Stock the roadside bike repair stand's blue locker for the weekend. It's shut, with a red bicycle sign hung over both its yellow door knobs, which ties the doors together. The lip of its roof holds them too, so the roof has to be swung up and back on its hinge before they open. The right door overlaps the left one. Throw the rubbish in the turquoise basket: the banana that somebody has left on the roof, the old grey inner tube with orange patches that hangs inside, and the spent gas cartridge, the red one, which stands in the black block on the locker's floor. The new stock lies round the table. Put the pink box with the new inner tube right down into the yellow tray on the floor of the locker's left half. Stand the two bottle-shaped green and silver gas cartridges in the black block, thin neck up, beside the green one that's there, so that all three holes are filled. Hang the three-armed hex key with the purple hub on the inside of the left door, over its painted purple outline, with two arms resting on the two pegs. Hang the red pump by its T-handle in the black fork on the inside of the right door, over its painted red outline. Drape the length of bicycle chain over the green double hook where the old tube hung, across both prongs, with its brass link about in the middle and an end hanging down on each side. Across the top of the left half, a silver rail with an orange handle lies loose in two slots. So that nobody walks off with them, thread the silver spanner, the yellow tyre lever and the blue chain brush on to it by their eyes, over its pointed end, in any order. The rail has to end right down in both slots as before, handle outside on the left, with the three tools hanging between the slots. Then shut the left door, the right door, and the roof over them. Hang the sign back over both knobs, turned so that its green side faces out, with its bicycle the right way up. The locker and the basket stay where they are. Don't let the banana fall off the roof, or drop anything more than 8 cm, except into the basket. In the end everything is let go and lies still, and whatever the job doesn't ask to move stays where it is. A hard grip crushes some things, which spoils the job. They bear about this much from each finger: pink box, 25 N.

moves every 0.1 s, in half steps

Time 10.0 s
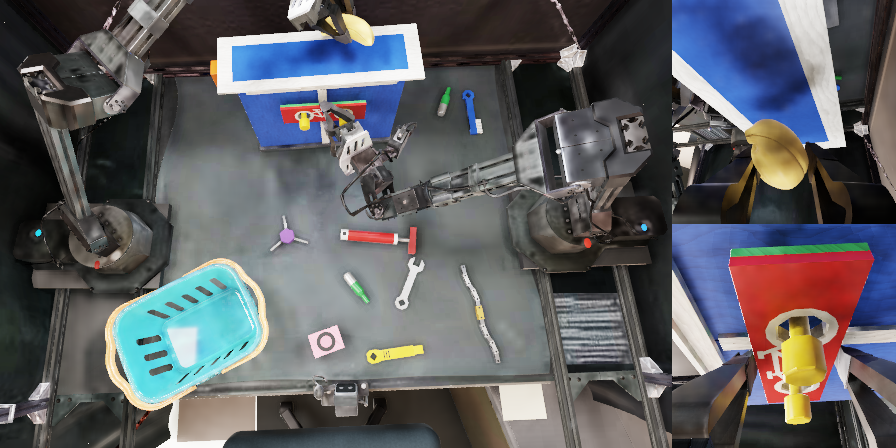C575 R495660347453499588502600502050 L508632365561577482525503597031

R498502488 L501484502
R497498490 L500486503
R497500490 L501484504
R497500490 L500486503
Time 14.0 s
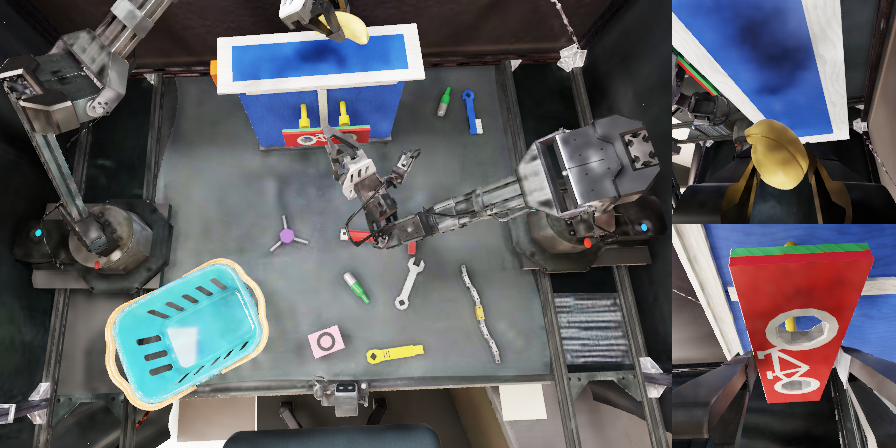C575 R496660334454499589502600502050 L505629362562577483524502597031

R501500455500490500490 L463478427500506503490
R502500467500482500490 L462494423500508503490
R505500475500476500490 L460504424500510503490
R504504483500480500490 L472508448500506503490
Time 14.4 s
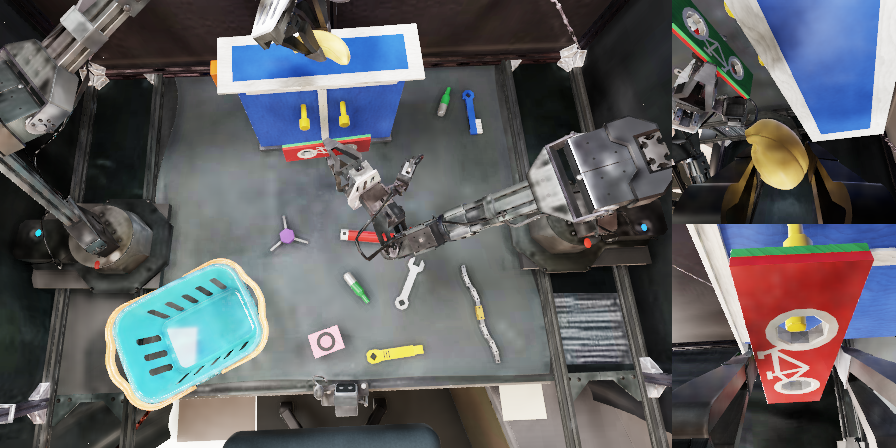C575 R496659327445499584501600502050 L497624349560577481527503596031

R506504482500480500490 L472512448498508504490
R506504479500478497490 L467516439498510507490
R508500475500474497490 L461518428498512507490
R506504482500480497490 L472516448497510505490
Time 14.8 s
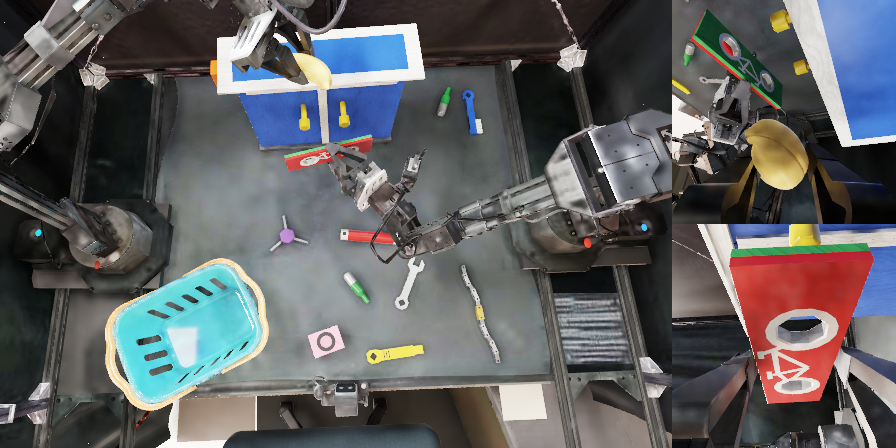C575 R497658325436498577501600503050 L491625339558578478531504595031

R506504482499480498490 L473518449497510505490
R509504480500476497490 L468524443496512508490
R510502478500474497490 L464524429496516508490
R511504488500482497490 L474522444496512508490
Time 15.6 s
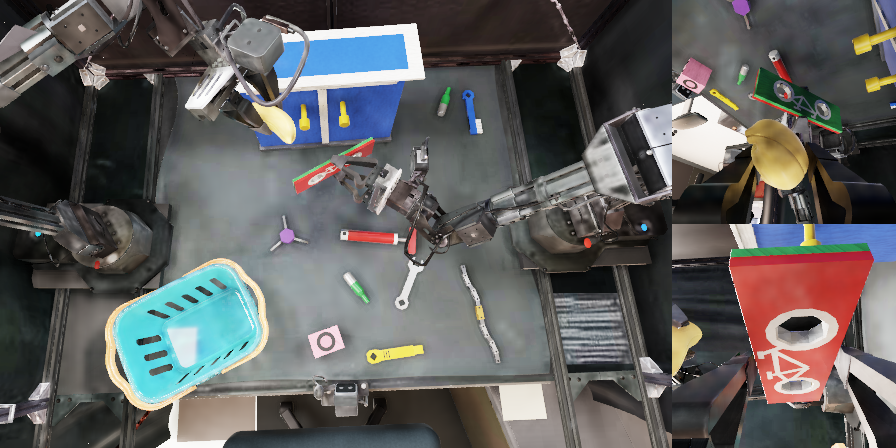C575 R499654317417497556498600503050 L477628318550580468544508590031

R512508493501482494490 L473528449495514509490
R512506490499480496490 L467530442496516511490
R514502488499476496490 L462534433495518512490
R510506494500482497490 L473530449495514509490
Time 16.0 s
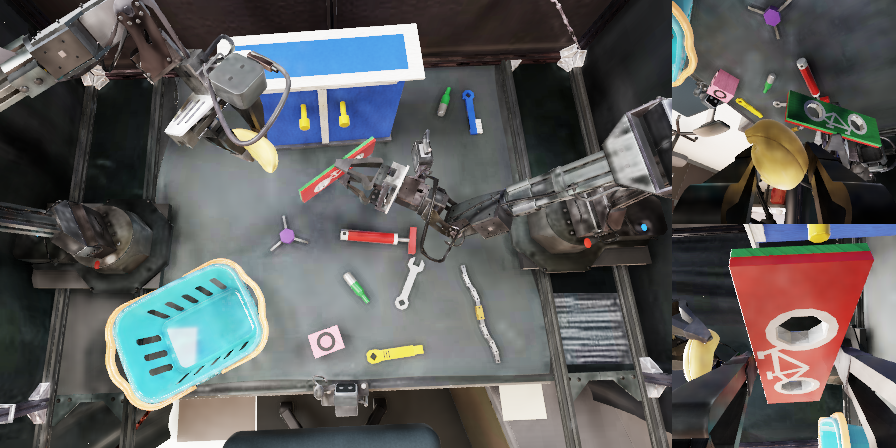C575 R501653314411497546498600503050 L472630309546581464549511586031

R510506494500482497490 L473532452493514511490
R512506490499480496490 L468534443495516512490
R514504488501476494490 L462534430495520512490
R512508495501484494490 L473530449496516511490
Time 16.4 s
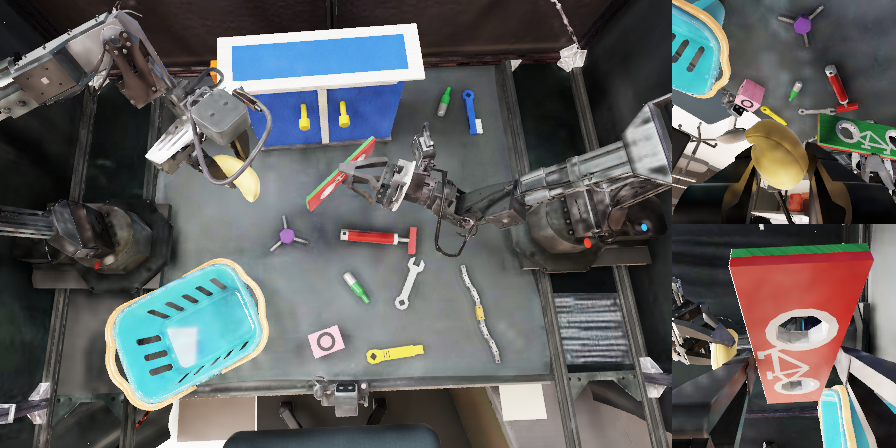C575 R502650311405497532497600503050 L465632298539582458557514581031

R508508494501484494490 L472532451495514512490
R507504489499480496490 L467536444493516514490
R508504488499476496490 L462538433493518514490
R509508495501484494490 L473532449495514512490
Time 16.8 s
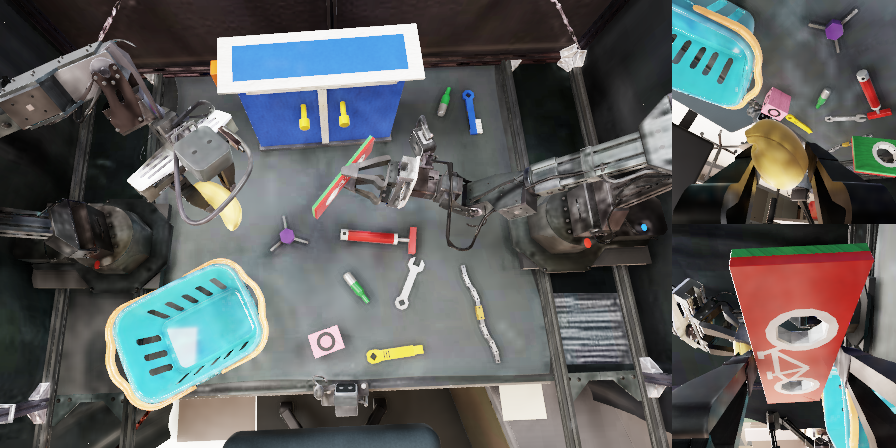C575 R503648308402496520497600503050 L458635288532582454563518575031

R501510494501484494490 L473532452495514512490
R494506492499480496490 L467536444494514515490
R489504491499476496490 L462538433494518515490
R490504498501484494490 L473532449496514514490
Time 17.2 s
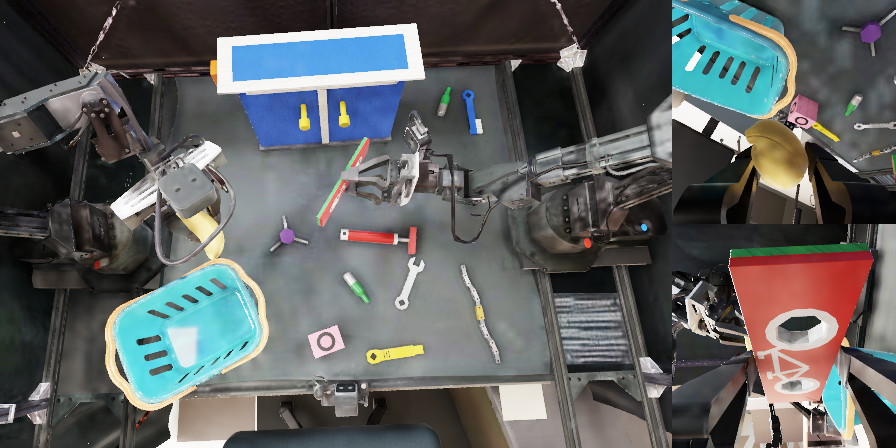C575 R502648306400498507498600503050 L452638278525583450569521569031

R484502500500484497490 L473534452496512514490
R477502501499480498490 L469538448496512514490
R473504502499478498490 L462542435496516514490
R478512508500486497490 L475534451496512511490
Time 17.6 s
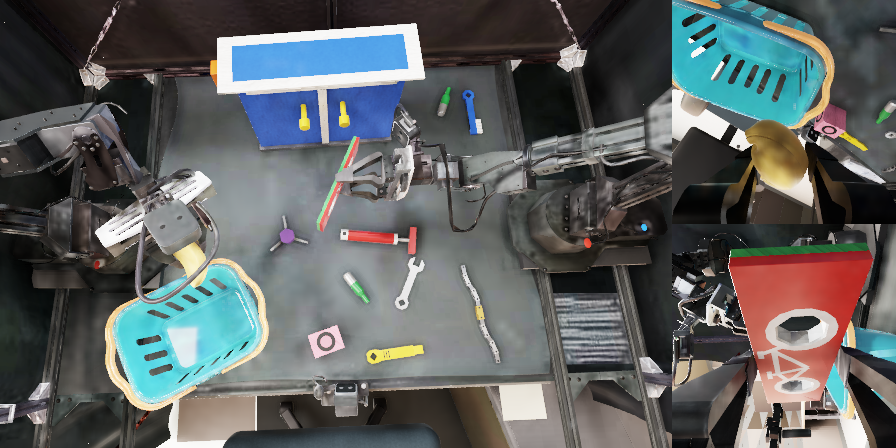C575 R500646304400498495498600503050 L445642269519583447573525564031

R485514507500494497490 L475536451497512513490
R491514508 L470540445497510513490
R494512508 L463544434497514513490
R492512509 L472536451497512513490
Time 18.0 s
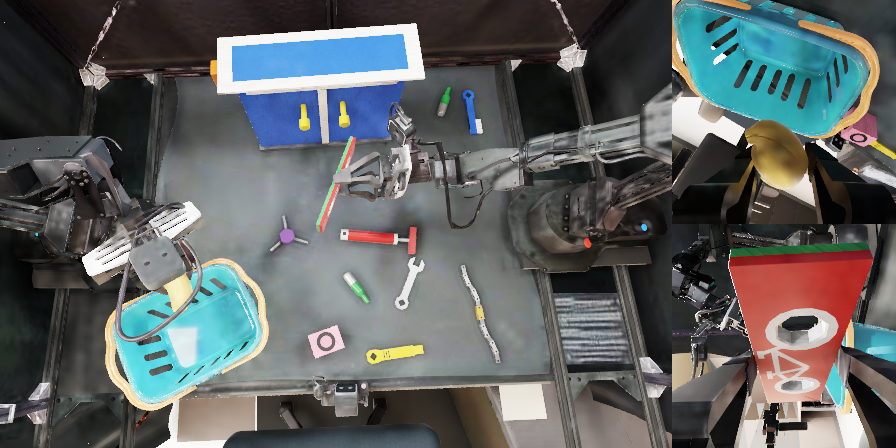C575 R499646304400498492498600504049 L439646259513582444576527559031

R492512509 L473538452499510511490
R494508508 L471542446499508511490
R495504507 L463548434499510511490
R499502506 L472538451499508511490
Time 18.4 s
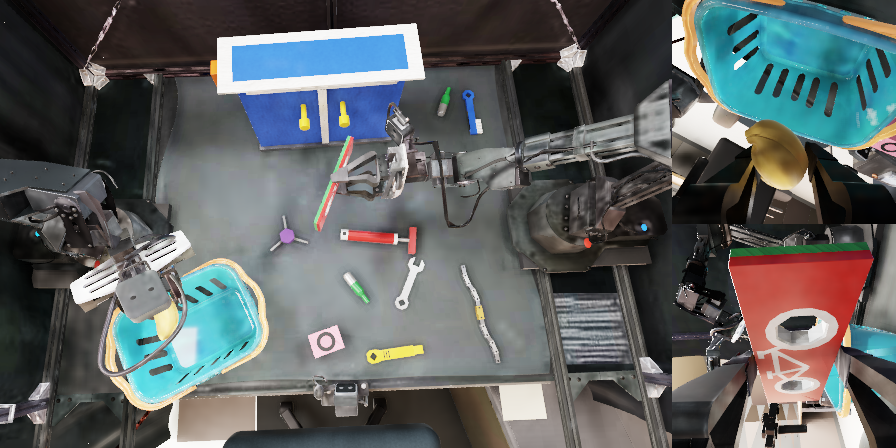C575 R498648305400499492498600503049 L433650250509581443578530555031

L474542454501506510490
L472552451502504512490
L466560440503506510490
L476546455502506509490
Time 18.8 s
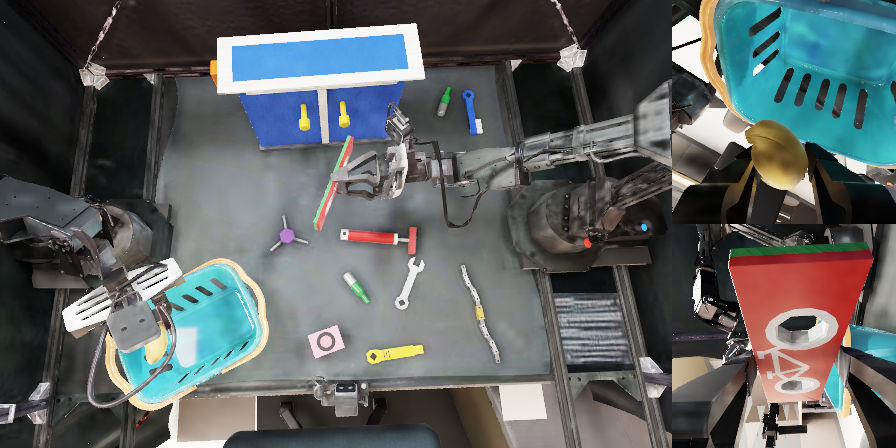C575 R498648305400499493499600503049 L428656241506581441579532552031

L484562472504504507490
L493576482504500507490
L490584482505502509490
L491566486506504508490
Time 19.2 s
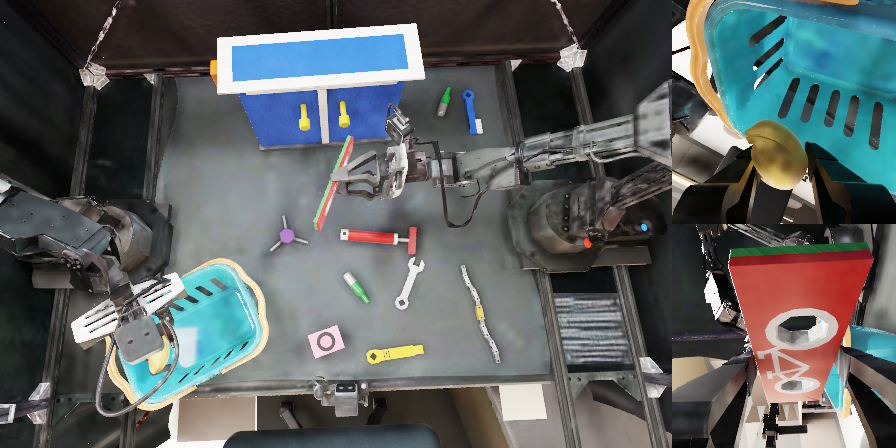C575 R498648305400499493499600503049 L426665237506580441579533552030

L495558494506502508490
L497556497505502506490
L497554500505502506490
L496550501506502508490
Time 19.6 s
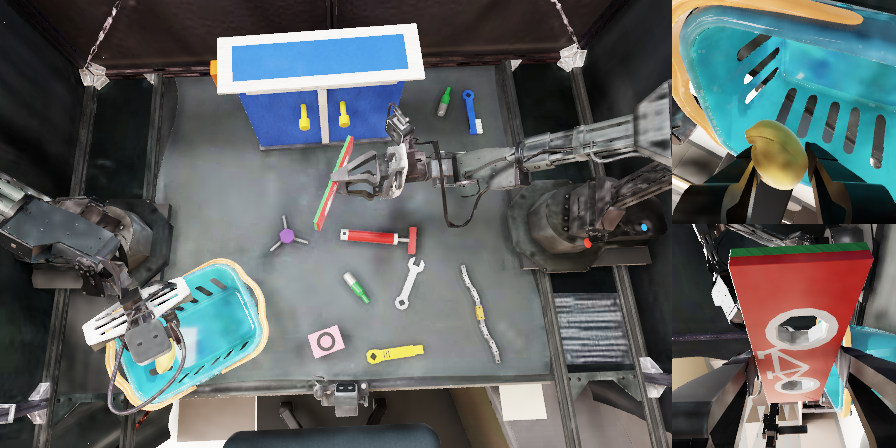C575 R498648305400499493499600502049 L426670237506580441579533552030

L497544500505502506490
L496542501506504508490
L496538501506504508490
L494538502505502509490
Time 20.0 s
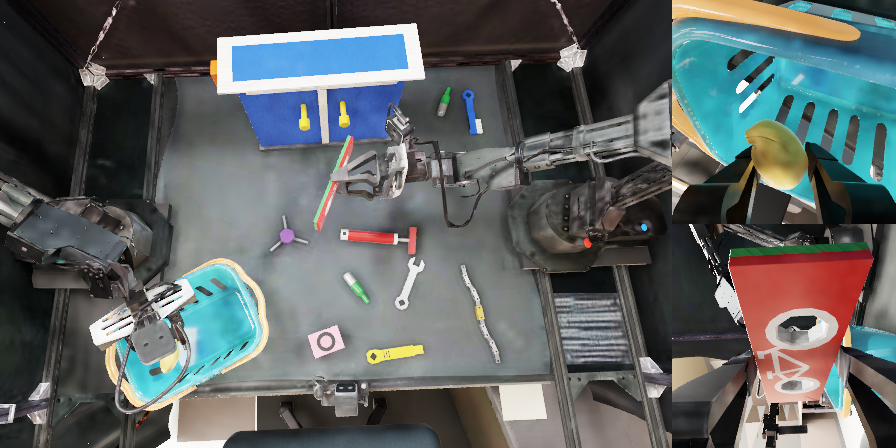C575 R498648305400499493499600502049 L426674236505581441579533552030

L496536501504502507490
L497534503505502506490
L497528503506502508490
L497522503505502506490
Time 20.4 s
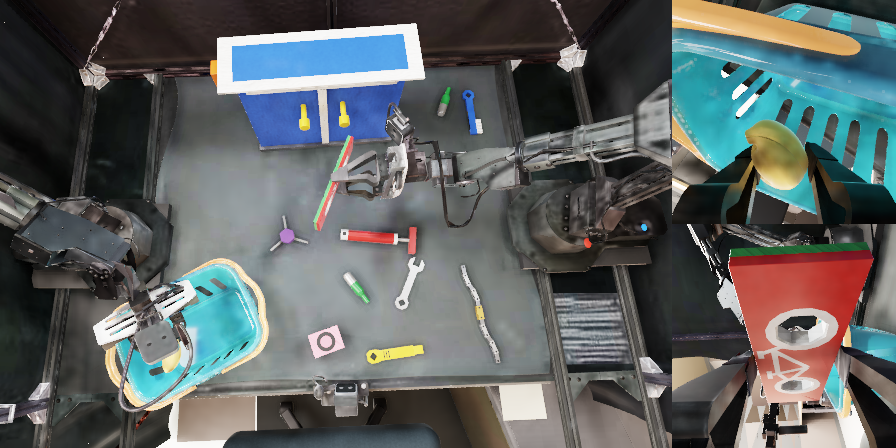C575 R498648305400499493499600502049 L426676236505580441579533552030

L495522504505502506490
L495520504505502506490
L494520502506502508490
L497516503505502506490
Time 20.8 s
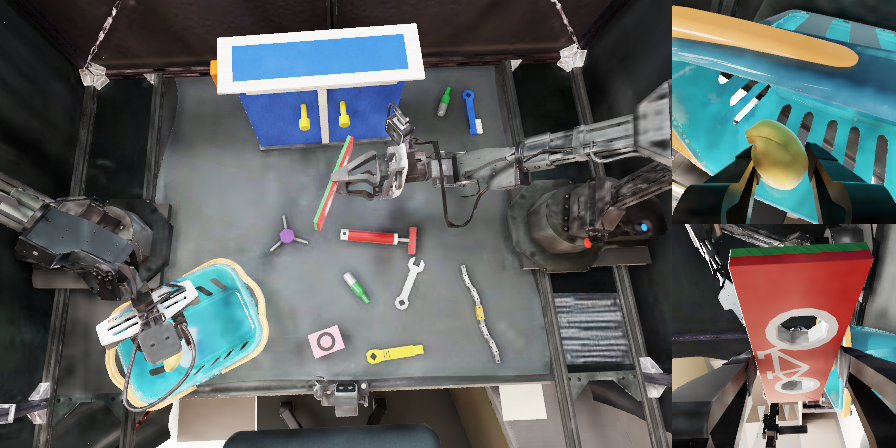C575 R498648305400499493499600502049 L425678237504581442578534552030

L498508501
hold
hold
hold
hold
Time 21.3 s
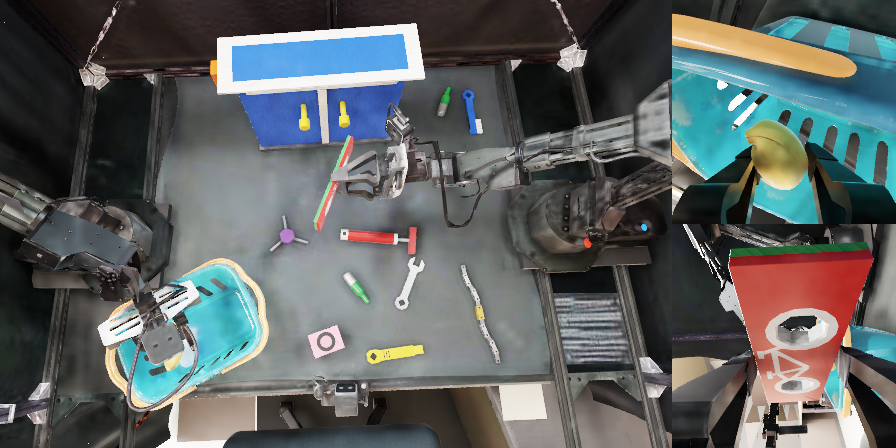C575 R498648305400499493499600502049 L425679237502582443578534552030

L502498499499500498524
L502498499499500498524
L500498500499500498516
hold
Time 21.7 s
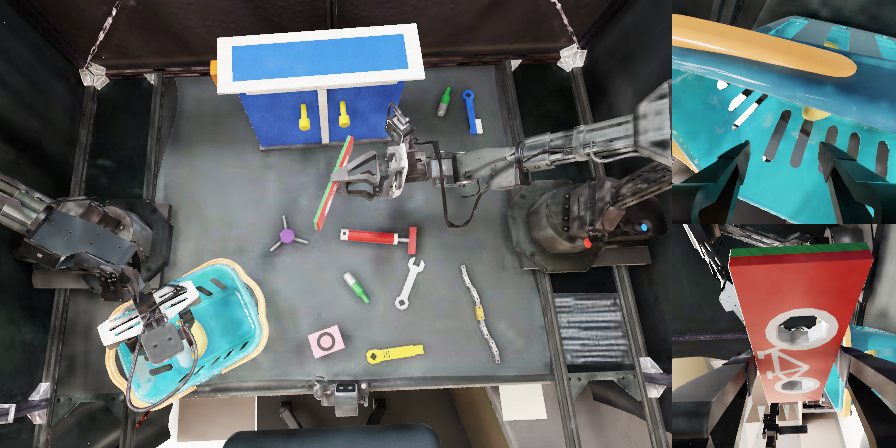C575 R498648305400499493499600502049 L425679237502582443578534552053

hold
hold
hold
L500470500
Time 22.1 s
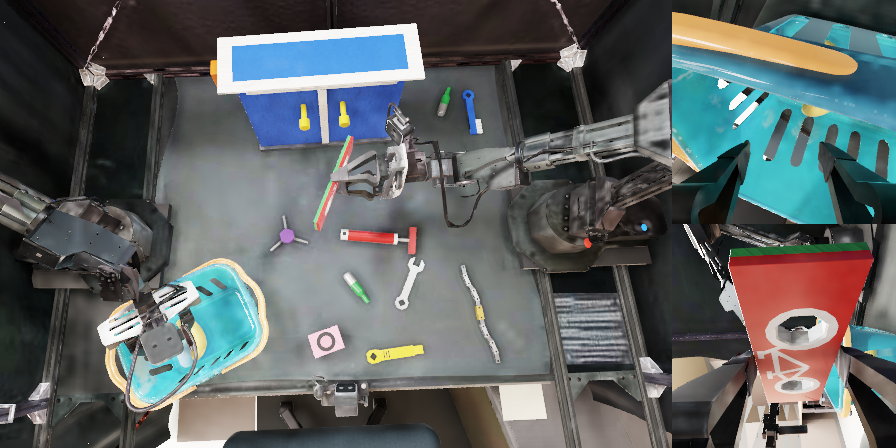C575 R498648305400499493499600502049 L425679237502582443578534552053

L500438500
L503416497
L504410499
L510422518506502485500
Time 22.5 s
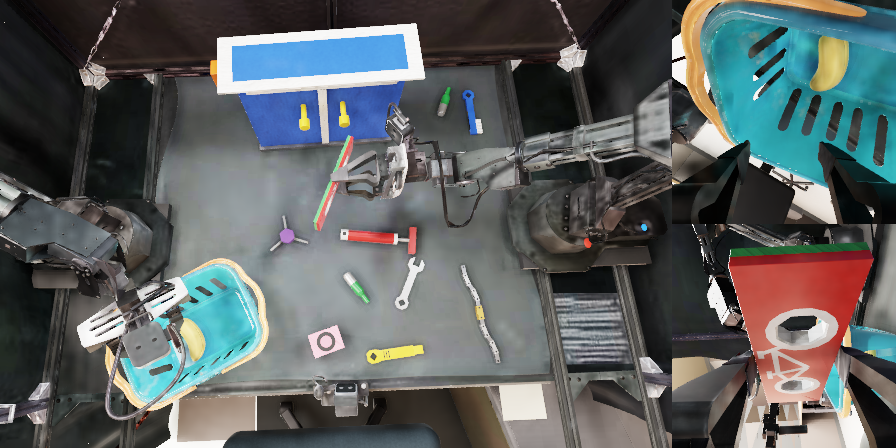C575 R498648305400499493499600502049 L425666237503582443578534552053

L518434534511504470500
L522452552515506462500
L526462559515506459500
L529472567518506459500
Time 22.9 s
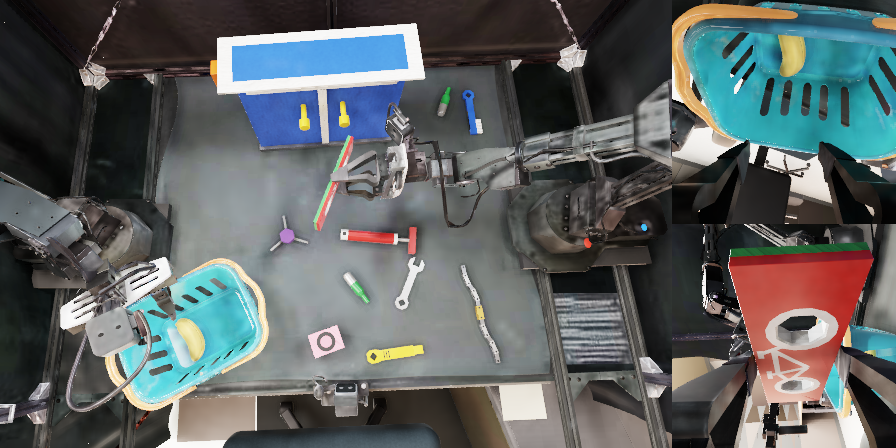C575 R498648305400499493499600502049 L428659245517584448585514550053

L535478573518504459500
L535484573516504460506
L533490574516502460506
L533494574518500462500
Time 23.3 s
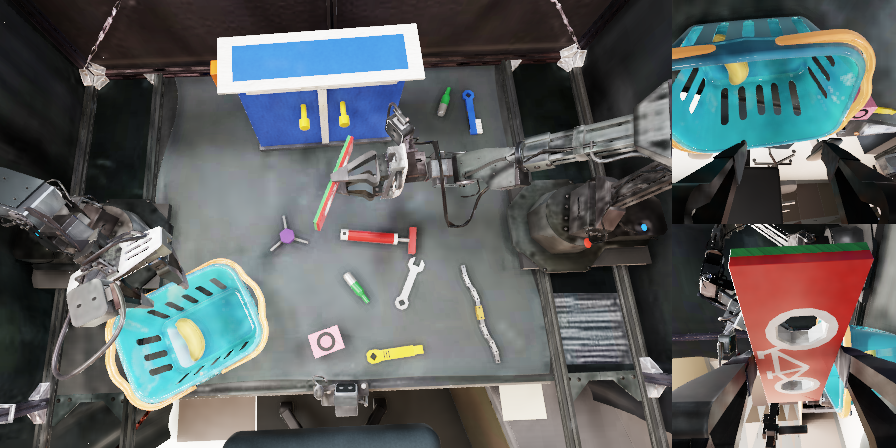C575 R498648305400499493499600502049 L434654258539581456587482545058

L533496571516502463500
L535496570515502464500
L536496569513498466500
L535496564510498468500
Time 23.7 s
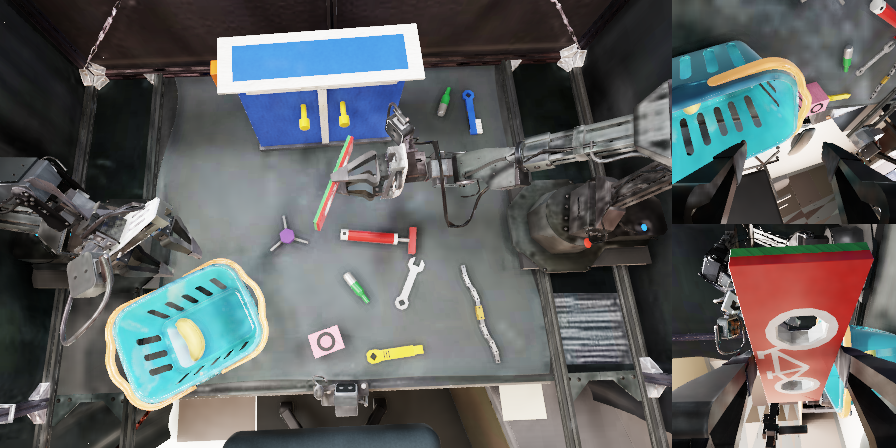C575 R498648305400499493499600502049 L441653271557573462582456538058

L534498560508500470500
L536498559508498470505
L535500554506500469505
L538500552506500469500
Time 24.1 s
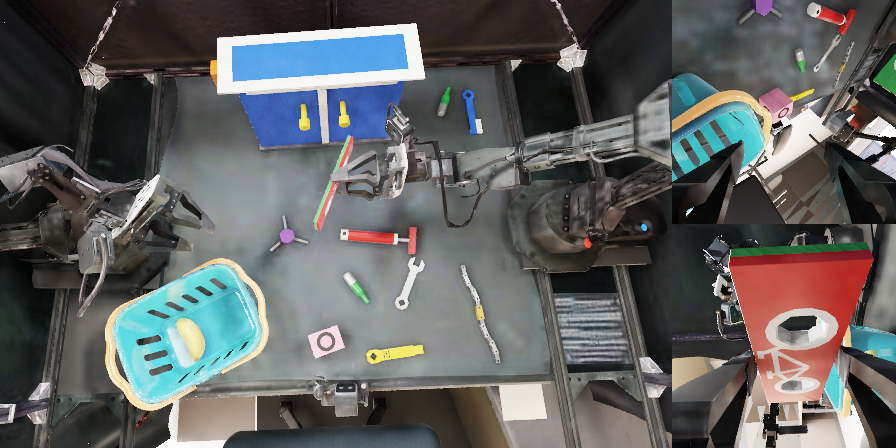C575 R498648305400499493499600502049 L446651280570563466572437530062

L539500556504498471500
L542502554504500471500
L544502552503502469500
L548502551502502467500
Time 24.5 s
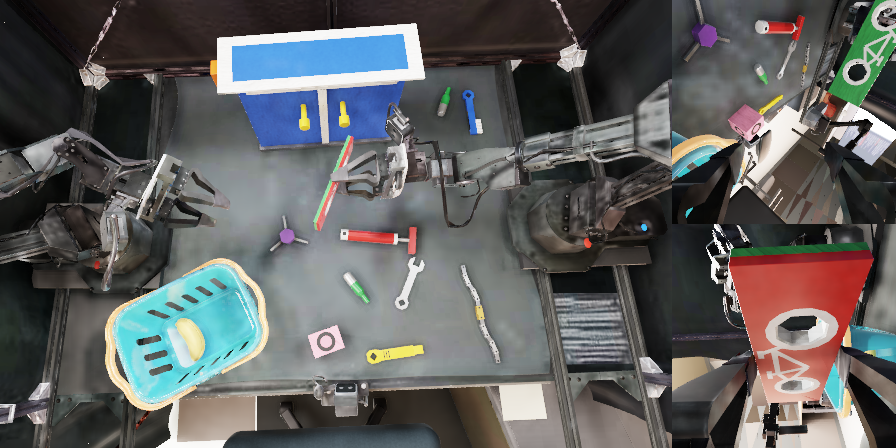C575 R498648305400499493499600502049 L455650291582547469555419520063

L551502549502502467500
L554502546502500467500
L557500544502502467500
L563500538502502465500
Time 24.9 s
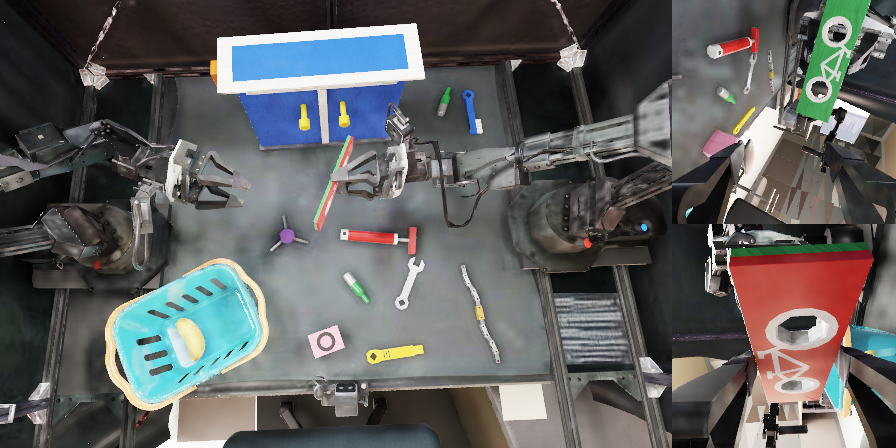C575 R498648305400499493499600502049 L464649298589533469538408512063

L567498533503504463500
L572494524505504462500
L577490514505506459500
L578488497505506462500
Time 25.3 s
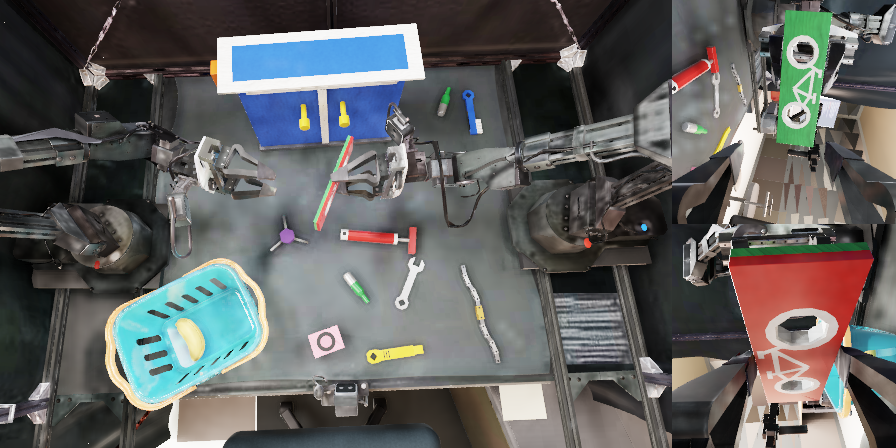C575 R498648305400499493499600502049 L477650303594512467513401502063

L578488487505506462500
L574488480501504476500
L565490477495502488500
L553490479495500497500
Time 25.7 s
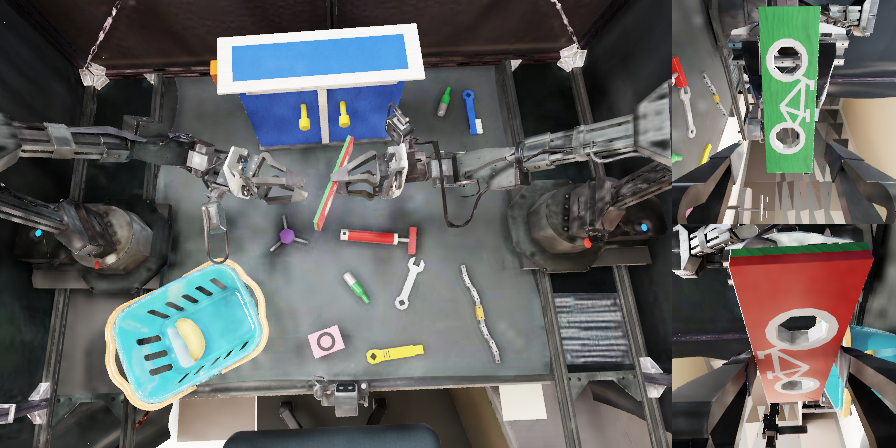C575 R498648305400499493499600502049 L490650301594501466501400499063

L537492485
L519492489
L507490496
L503492497
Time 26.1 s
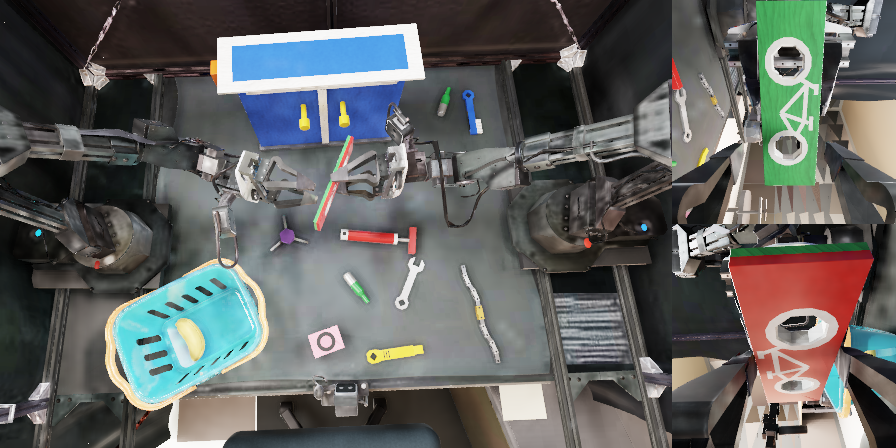C575 R498648305400499493499600502049 L493650299594501467501400499063

L502490499
L510490494
L519492489
L523492486
L515494493
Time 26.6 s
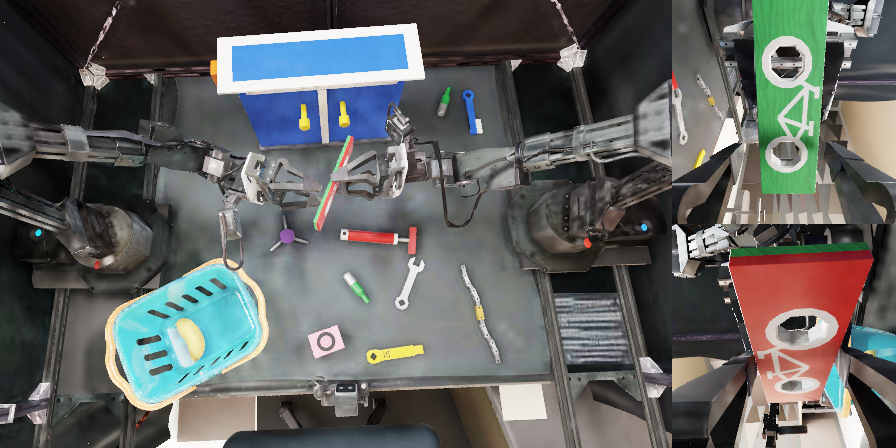C575 R498648305400499493499600502049 L496649298594501466501400500063

L513492494
L515494493
L516496492
L516494492
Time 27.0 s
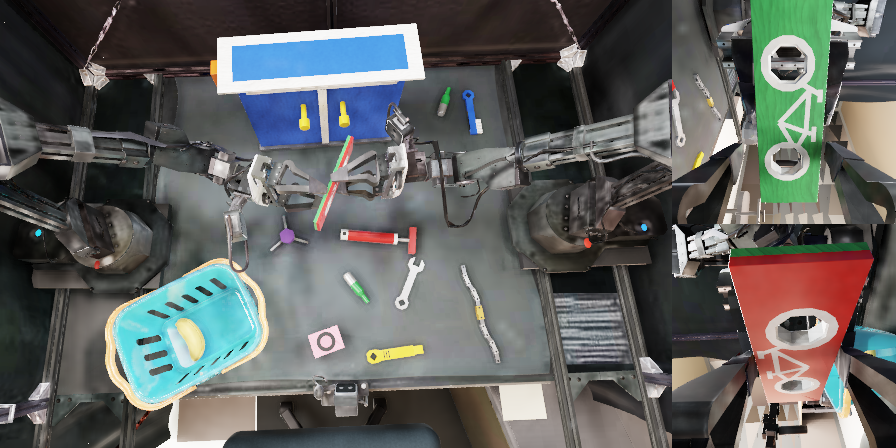C575 R498648305400499493499600502049 L498650298594501466501400500063

L516492492
L510490494
L505492496
L500494497
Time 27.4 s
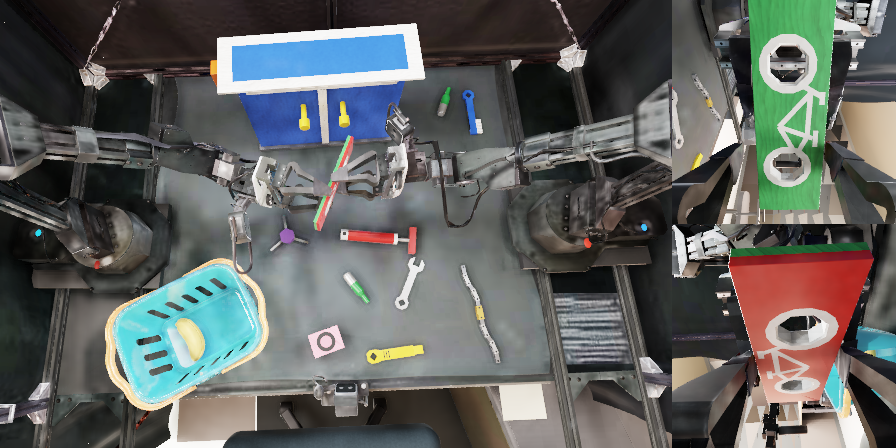C575 R498648305400499493499600502049 L500649297594501466501400500063

L502494499
L502492499
L502492499
L500494497499502498476
L500494497499502498476
L499496498499502498486
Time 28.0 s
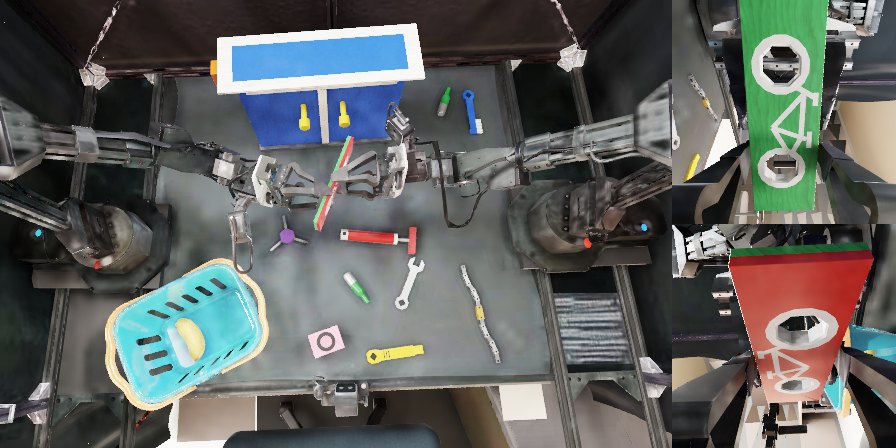C575 R498648305400499493499600502049 L500649297594500466500400500050

L500502500498500501489
L499500498500500500489
L499500498500500500489
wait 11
R500500500500500500515
R498500501500500500515
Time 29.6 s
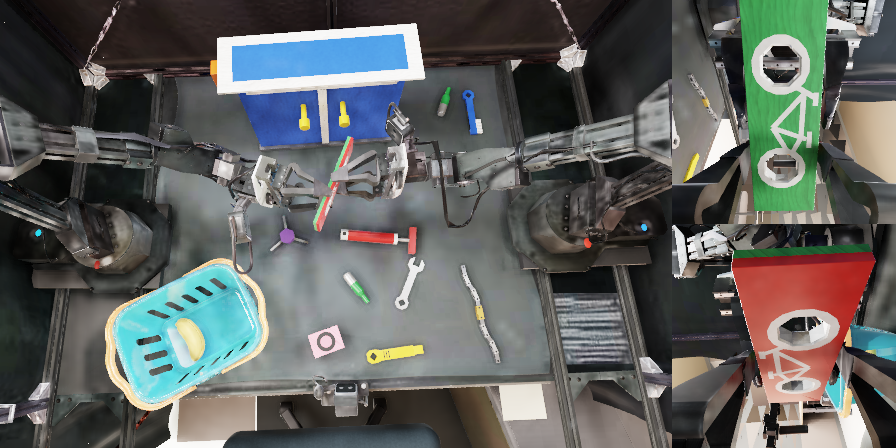C575 R498648305400499493498600502058 L500649296594500466500400500050

R498500501500500500511
hold
L499498506
L499500506
L501500504
R521502503
R546502506
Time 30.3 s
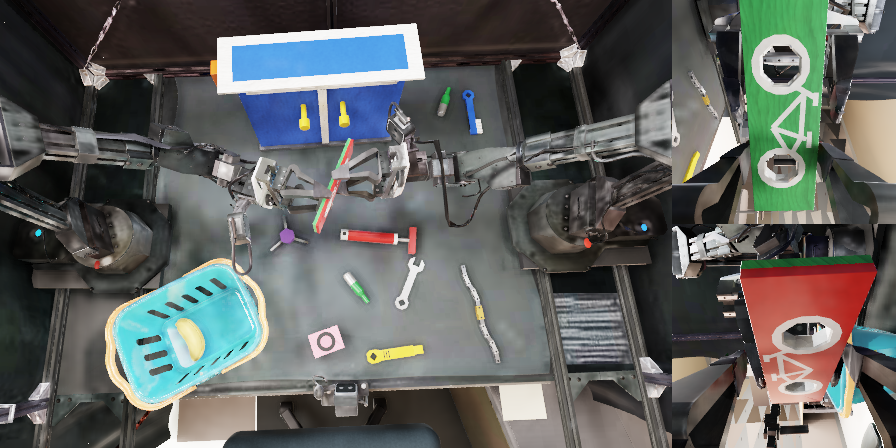C575 R499647305400498493498600502063 L500649296594500465500400500050

R564502504
R569504505
R551482517510512499500 L478500511
R533458533518524503500 L454500520
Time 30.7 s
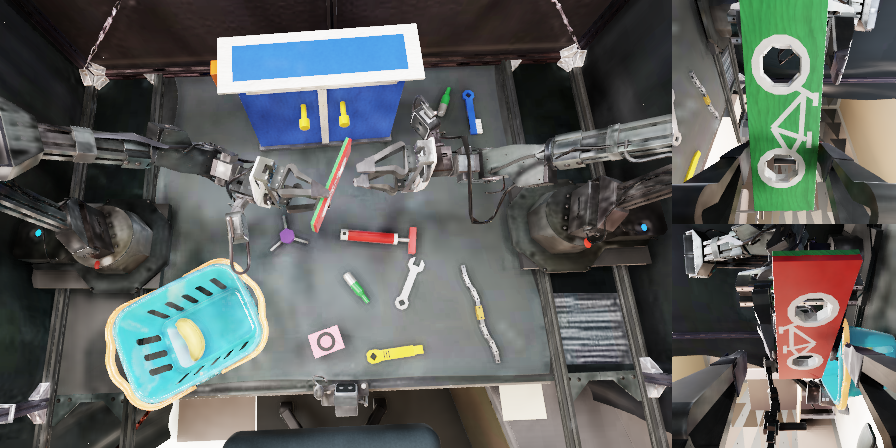C575 R509644309400497498496600507063 L498649297594500465500400500050

R518470522514518501500 L460500518
R507468520510516499494 L474508506498492510490
R500460528512522498494 L485516494494486518490
R497450531513522500500 L488516489494484521490
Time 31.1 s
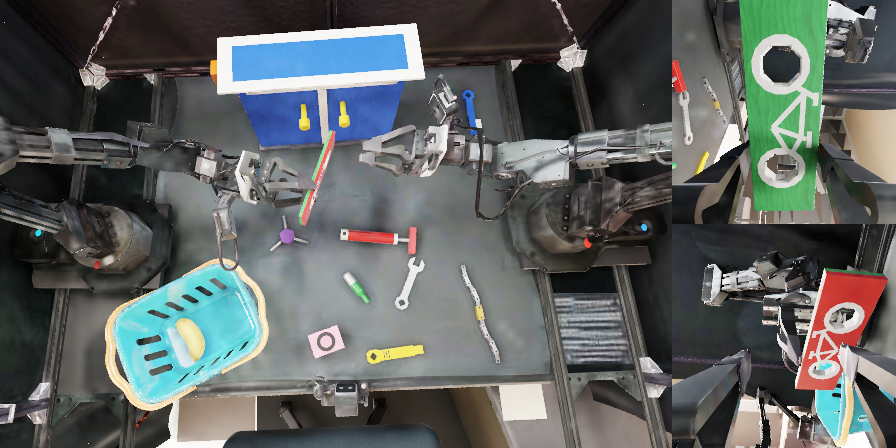C575 R511636315401495512497598517058 L493650300596505472505400501050

R494438531510520499500 L504520486492486522490
R491436533507520499500 L516524484492486525490
R491430536507520499500 L524526482492486525490
R491450520503512500500 L521514488496490517490
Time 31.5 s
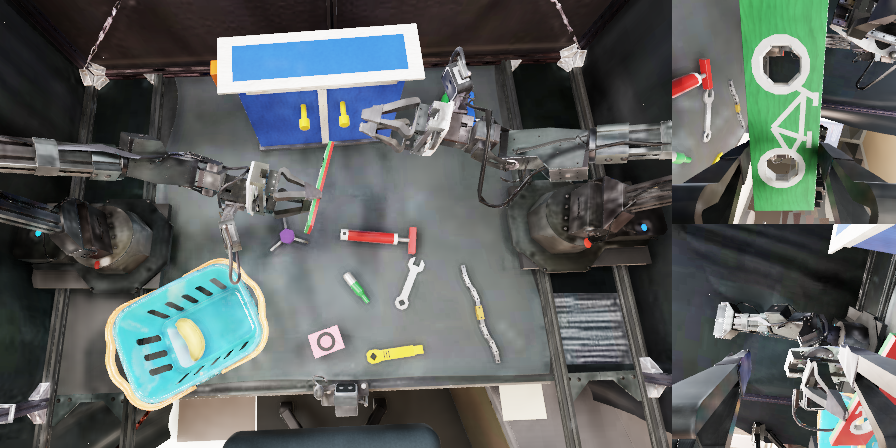C575 R510625323403495525501597523058 L495654297596518479520402506050

R492450522500512497493 L522510492494490515490
R493444529502512496493 L526512497491488518490
R492432538500514497500 L530516493491486520490
R493452529499510498500 L525510492494490515490
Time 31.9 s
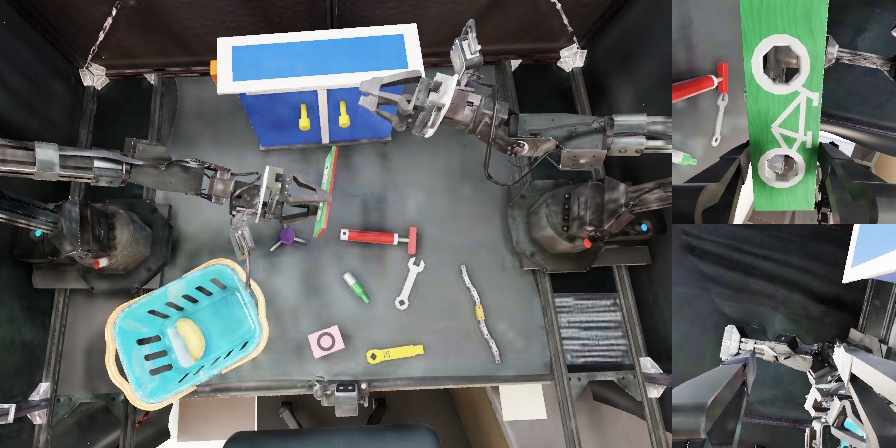C575 R509615328405496532504597524051 L498657297595528486530405511050

R497452537497510497500 L525514492494490515490
R499442543499510496500 L526518497491486518490
R501432548499510496500 L530518496490486519490
R500454534497506497500 L522514495493490514490
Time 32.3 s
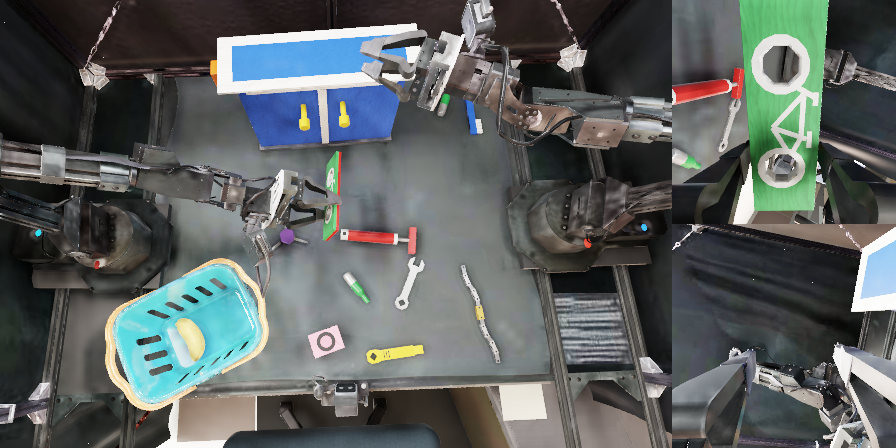C575 R510606336408499538509597524051 L501661297592537492538409518050

R504454536497506500493 L523512496493488514490
R509448545499504498493 L524514501493486516490
R513440557499506498500 L527516498491484518490
R511458541 L520512496493490514490
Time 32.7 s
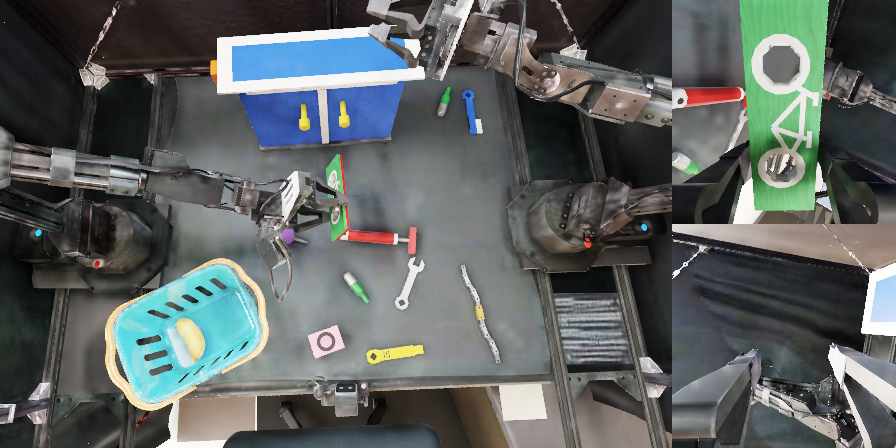C575 R512597344409500542510597522045 L504665297589546498545415526050

R525472539500504497500 L519512497493488514490
R539478543501502494500 L521514501493486516490
R549480553499504493500 L523516499491484518490
R535484539 L517508499495490512490
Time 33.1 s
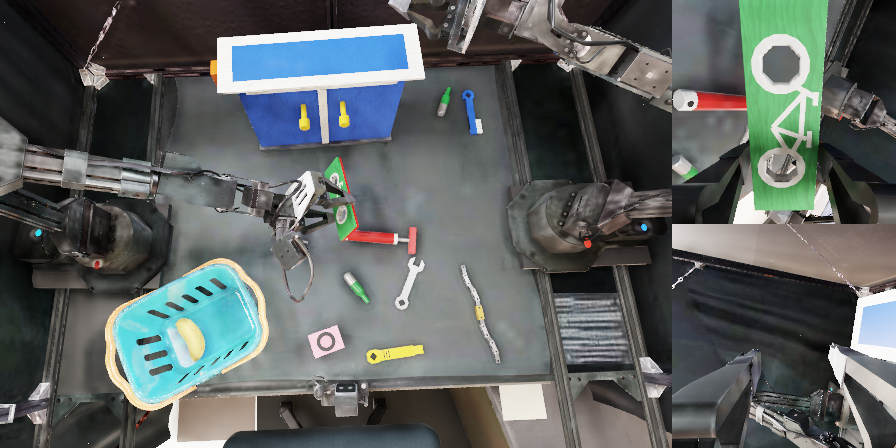C575 R519594351411504545516596524045 L506668298583555503551421535050

R539506525493498501495 L517508499495488512490
R546530514490496498495 L517510502493486514490
R559552518488496495500 L518514503492484515490
R543546517492498494500 L517506499495488509490
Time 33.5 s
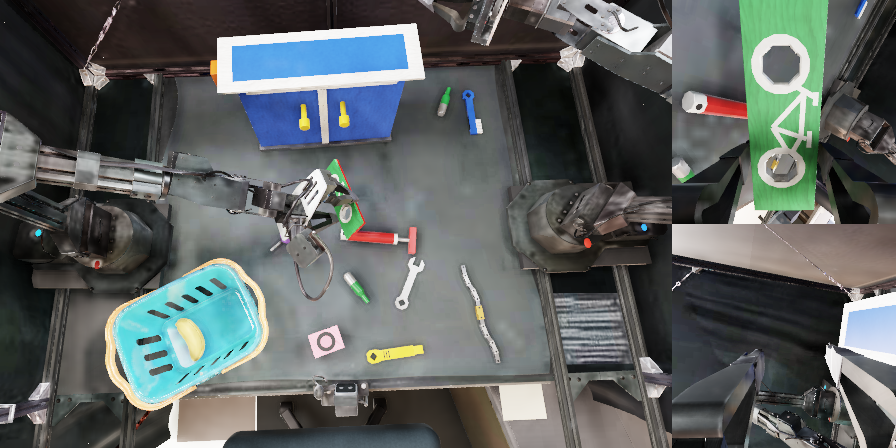C575 R528596355410506544517596522040 L507671300577563508554428544050

R538552508491496495500 L516506500498488510490
R539568496491492495500 L517508502497488513490
R548580499489492496500 L518510506496486517490
R534560500490494498500 L515506503496490511490
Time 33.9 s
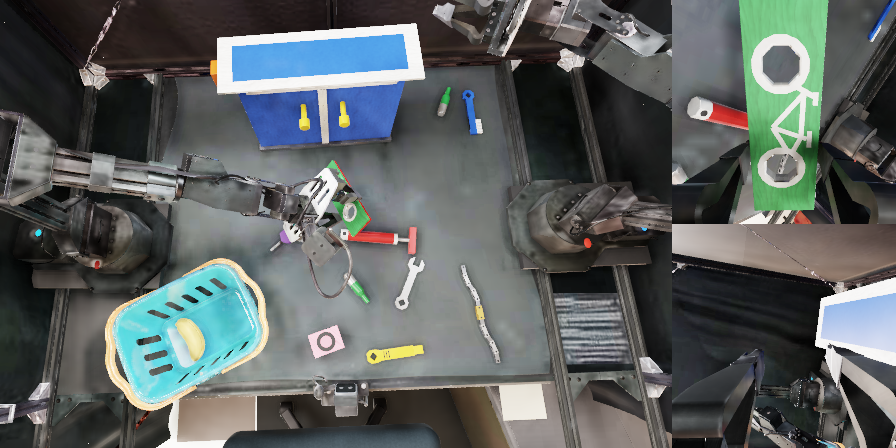C575 R536605356409509541519596521040 L509674302571570512556435551050

R530562498489496499500 L513506503493488511490
R531572490488494502500 L514506504492484512490
R540582492488494505500 L515508506492482515490
R529562497488496505500 L514502501495488509490
